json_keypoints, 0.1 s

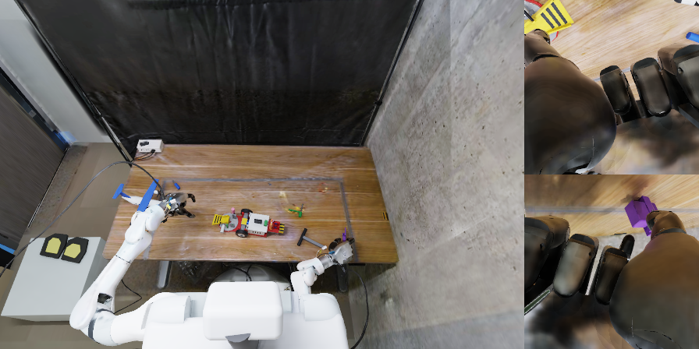R 382 -471 43, 65 -34 -67, 17 93 -31, 25, tips -27 -144 238, -26 -178 239, -7 -144 142, 13 -146 138, 32 -150 128. L 491 275 171, -5 -34 -94, 98 14 -10, 74, tips -42 128 234, -43 215 235, -12 152 144, 5 158 133, 24 162 123. Camera -106 -29 1373, 55 -2 -83, -2 -100 2
{"right": {"points": [303.1, -429.7, 124.0, 377.8, -492.0, 50.2, 385.4, -449.8, 36.1], "thumb": [-27.2, -143.8, 237.9], "index": [-26.0, -178.2, 239.5], "middle": [-7.5, -144.1, 141.8], "ring": [12.5, -146.0, 137.6], "little": [32.2, -149.7, 128.1]}, "left": {"points": [496.3, 315.6, 284.0, 537.0, 281.6, 166.5, 444.6, 268.3, 175.9], "thumb": [-42.1, 127.5, 234.0], "index": [-43.2, 214.6, 234.6], "middle": [-12.3, 152.4, 143.9], "ring": [5.3, 158.4, 133.0], "little": [24.1, 162.5, 123.1]}}

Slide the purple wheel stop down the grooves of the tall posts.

{"right": {"points": [304.5, -437.0, 112.6, 378.6, -498.9, 38.0, 386.2, -457.5, 24.3], "little": [32.1, -149.7, 128.0]}, "left": {"points": [496.4, 315.9, 284.1, 538.2, 282.0, 166.6, 443.8, 268.3, 176.1], "thumb": [-42.0, 128.0, 234.1], "middle": [-12.2, 152.3, 144.0]}}
